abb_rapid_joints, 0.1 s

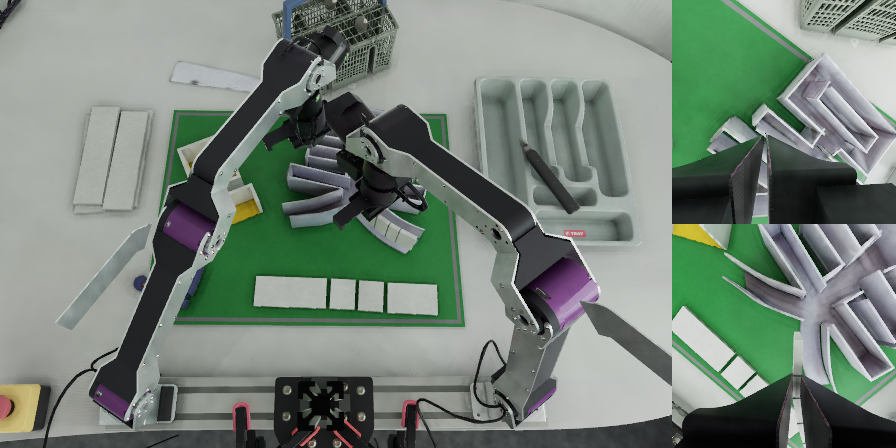R joints 35 111 89 -68 0 -4, 299 -83 129, -1 0 -100, 64 -77 0, 7. L joints -31 148 144 -79 0 -59, 444 26 105, 12 -7 -99, 47 -88 11, 0. Camera 0 -6 861, 35 -2 -94, -1 -100 1
T_ROB_R: MoveAbsJ [35.0,111.2,89.4,-67.5,-0.4,-4.2], vmax, fine, tool0;
T_ROB_R: g_MoveTo 6.8;
T_ROB_L: MoveAbsJ [-30.8,147.6,144.0,-78.8,0.0,-58.8], vmax, fine, tool0;
T_ROB_L: g_MoveTo 0.0;

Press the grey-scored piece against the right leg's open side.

T_ROB_R: MoveAbsJ [35.9,112.2,90.0,-66.9,-0.3,-3.3], vmax, fine, tool0;
T_ROB_R: g_MoveTo 0.0;
